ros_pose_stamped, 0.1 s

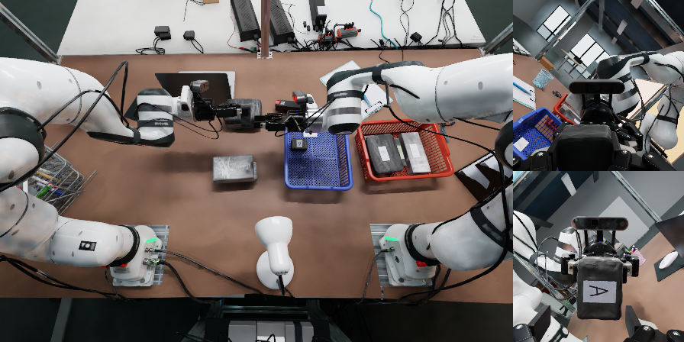R 396 54 271, 1 100 0, 72 -1 -70, 82. L 432 81 290, -1 -100 0, -71 1 71, 54. Camera -11 34 933, 32 2 -95, 0 -100 -2
right_pose: {position: {x: 0.3959, y: 0.0536, z: 0.2705}, orientation: {x: -0.654, y: -0.273, z: -0.277, w: 0.649}}
right_gripper: {position: 0.0824}
left_pose: {position: {x: 0.4324, y: 0.0808, z: 0.2896}, orientation: {x: 0.653, y: -0.274, z: 0.266, w: 0.654}}
left_gripper: {position: 0.0537}

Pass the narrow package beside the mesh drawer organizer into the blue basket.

right_pose: {position: {x: 0.4047, y: 0.0723, z: 0.2635}, orientation: {x: -0.654, y: -0.265, z: -0.277, w: 0.652}}
left_gripper: {position: 0.0140}
